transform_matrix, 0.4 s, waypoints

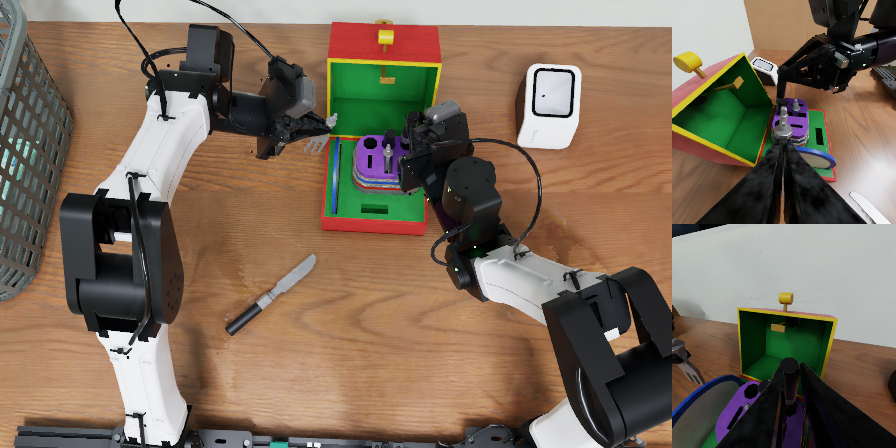R 452 -83 174, 94 30 -16, 30 -95 0, 16. L 446 52 175, 6 -91 -42, -100 -7 -1, 5. Camera 27 26 893, 35 1 -94, 0 -100 -1
right matrix: 0.149 0.303 0.941 0.452 0.046 -0.953 0.299 -0.083 0.988 -0.001 -0.156 0.174; gripper: 0.016
left matrix: 0.023 -0.998 0.065 0.446 -0.415 -0.068 -0.907 0.052 0.909 -0.006 -0.416 0.175; gripper: 0.005

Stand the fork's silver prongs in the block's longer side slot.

right matrix: 0.178 0.303 0.936 0.446 0.041 -0.953 0.300 -0.085 0.983 -0.015 -0.182 0.181; gripper: 0.000
left matrix: 0.012 -0.998 0.056 0.445 -0.413 -0.056 -0.909 0.052 0.911 -0.012 -0.413 0.175; gripper: 0.000
